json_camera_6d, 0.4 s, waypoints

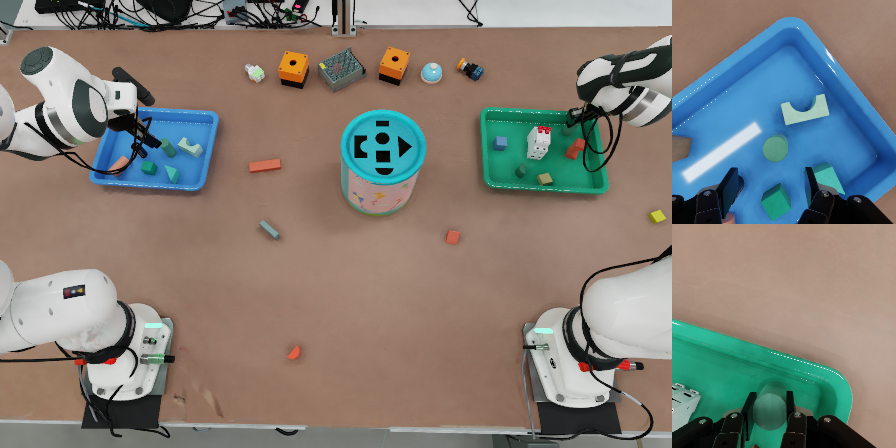R 679 -290 1138, -3 16 99, 97 -22 6, 30. L -501 -232 1081, 15 21 97, 74 62 -25, 62. Camera 1024, -2 -36 -93
{"right": {"position": [0.679, -0.290, 1.138], "rotation": [-0.227, -0.962, 0.149, 0.974, -0.219, 0.063], "gripper": 0.030}, "left": {"position": [-0.501, -0.232, 1.081], "rotation": [0.652, -0.756, 0.059, 0.743, 0.621, -0.250], "gripper": 0.062}}

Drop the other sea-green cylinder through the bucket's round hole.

{"right": {"position": [0.678, -0.297, 1.112], "rotation": [-0.227, -0.962, 0.150, 0.974, -0.219, 0.063], "gripper": 0.000}, "left": {"position": [-0.501, -0.233, 1.082], "rotation": [0.652, -0.756, 0.059, 0.742, 0.621, -0.252], "gripper": 0.061}}
